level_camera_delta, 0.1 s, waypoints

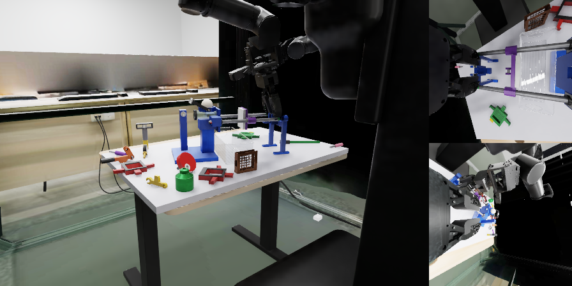R 136 25 1186, -65 32 -68, -68 13 72, 22. L 221 174 1033, 26 96 6, -23 0 97, 32. Camera 313, 0 26 96, 100 0 0

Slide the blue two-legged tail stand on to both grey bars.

R500500500501500499501 L498500499500500500468
